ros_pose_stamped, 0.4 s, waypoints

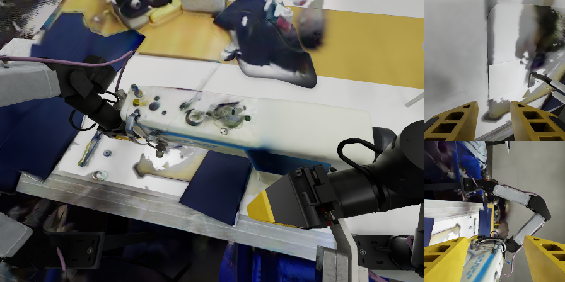R 73 -49 269, -19 95 -23, 1 23 97, 60. L 294 245 46, -17 -41 -90, -14 -89 43, 33. Camera 56 4 563, 39 4 -92, 0 -100 -4
right_pose: {position: {x: 0.0734, y: -0.0487, z: 0.2695}, orientation: {x: 0.055, y: -0.781, z: -0.617, w: 0.079}}
right_gripper: {position: 0.0596}
left_pose: {position: {x: 0.2936, y: 0.2453, z: 0.0463}, orientation: {x: 0.970, y: -0.089, z: -0.067, w: 0.217}}
left_gripper: {position: 0.0333}

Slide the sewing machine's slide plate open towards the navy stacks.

right_pose: {position: {x: 0.0735, y: -0.0486, z: 0.2693}, orientation: {x: 0.055, y: -0.781, z: -0.617, w: 0.079}}
right_gripper: {position: 0.0604}
left_pose: {position: {x: 0.2919, y: 0.2336, z: 0.0382}, orientation: {x: 0.970, y: -0.089, z: -0.067, w: 0.217}}
left_gripper: {position: 0.0000}
